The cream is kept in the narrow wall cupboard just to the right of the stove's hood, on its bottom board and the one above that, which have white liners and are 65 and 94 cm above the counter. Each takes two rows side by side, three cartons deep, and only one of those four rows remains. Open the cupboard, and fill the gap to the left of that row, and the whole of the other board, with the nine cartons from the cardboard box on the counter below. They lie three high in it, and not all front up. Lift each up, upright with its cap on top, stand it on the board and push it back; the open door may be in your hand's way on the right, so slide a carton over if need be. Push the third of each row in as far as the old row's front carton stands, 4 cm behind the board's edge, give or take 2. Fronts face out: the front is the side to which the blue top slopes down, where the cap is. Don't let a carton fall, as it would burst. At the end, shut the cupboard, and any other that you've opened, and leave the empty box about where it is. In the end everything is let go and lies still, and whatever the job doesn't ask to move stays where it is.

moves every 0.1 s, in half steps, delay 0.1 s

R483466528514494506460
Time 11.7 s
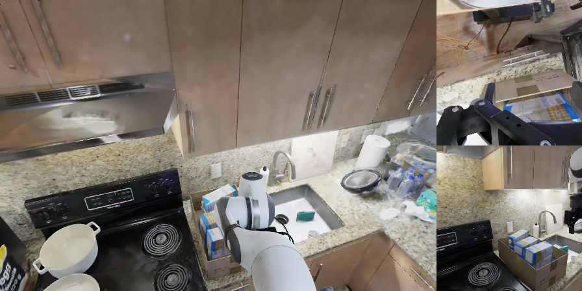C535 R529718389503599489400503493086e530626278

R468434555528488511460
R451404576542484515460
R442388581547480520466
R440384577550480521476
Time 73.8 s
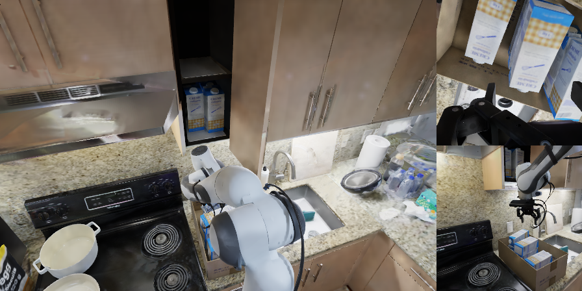C535 R497725453515598510442501581086e521616339

R504520545508530512500
R502504531507516504500
R499494525507512502500
R502492522506508500500
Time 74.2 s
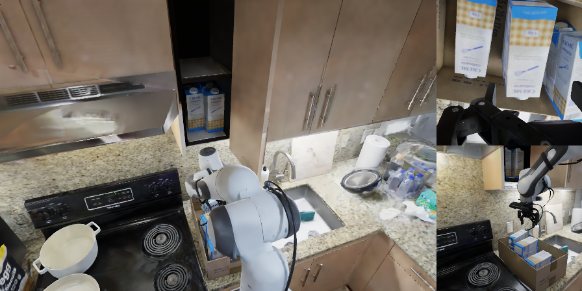C535 R497729456510599510450497587086e520617343

R502494520504508501500
R503496518504506501500
R504500513
R504502507
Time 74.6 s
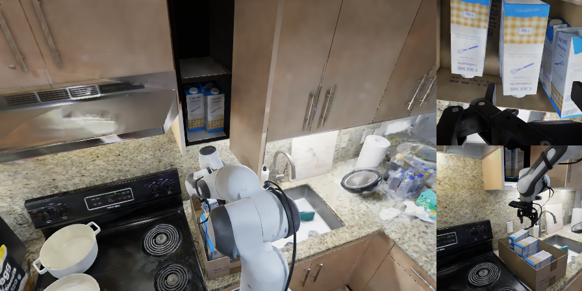C535 R497728458510599512453494588086e520618343

R503502503
hold
hold
hold
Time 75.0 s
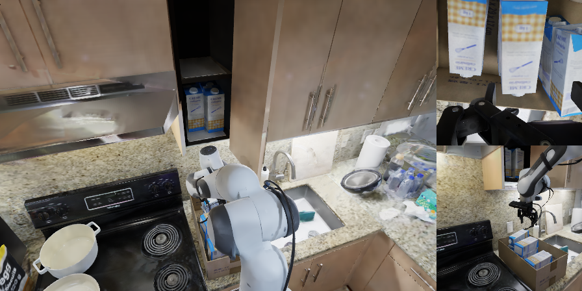C535 R498728459510599512453494588086e520618345

hold
R505540505497500503500
R511580511493500506500
R516622519489500511500
R520646519487498512500
R519640522487498512500
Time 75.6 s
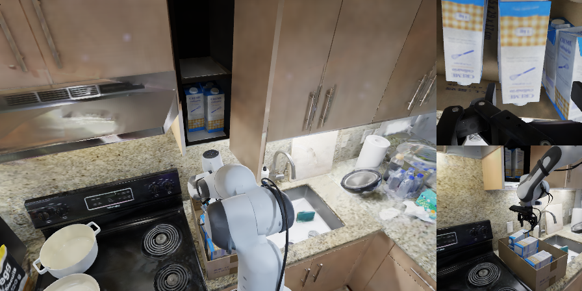C535 R499741461506599508456496589086e517621352

R515620525488496510500
R506588521490496509500
R499566517494496508500
R493550510496494509500
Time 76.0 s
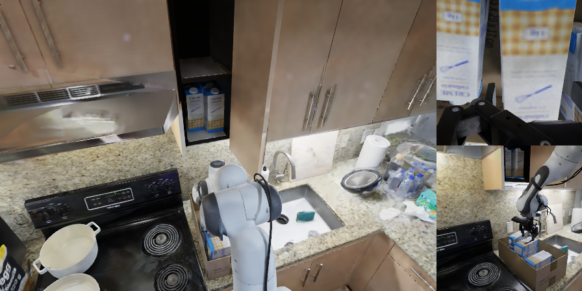C535 R501758463503600503457499590086e514627362

R493542506496494509500
R494536502496494507500
R497534503498494507500
R495534504498496507500
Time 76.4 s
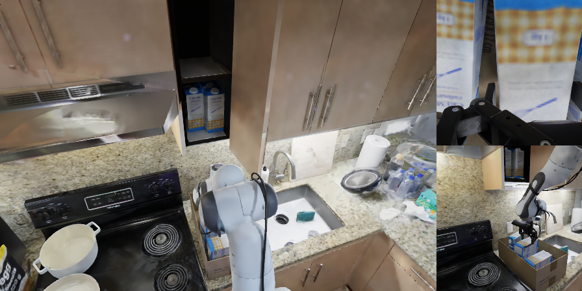C535 R501764463501600501456499590086e513630367

R494534502498496507500
R496532501498496507500
R496530501498494507500
R496520501498494507500
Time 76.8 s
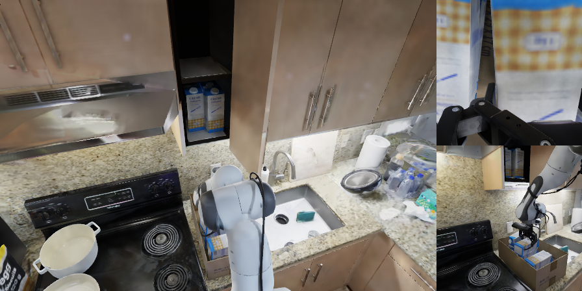C535 R501769463500600501456500590086e512632369

R496510501498494507500
R496504501500496506500
R496500499500496506500
R496500499499496504500
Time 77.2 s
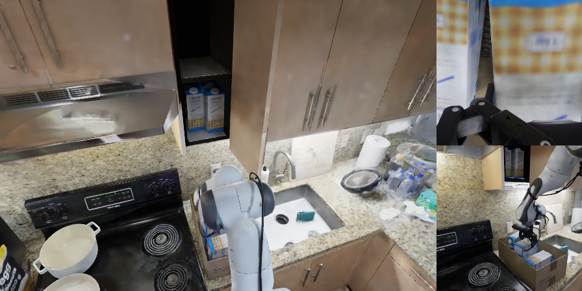C535 R501770464500600501456499590086e513633371

R495500497499496504500
hold
hold
hold
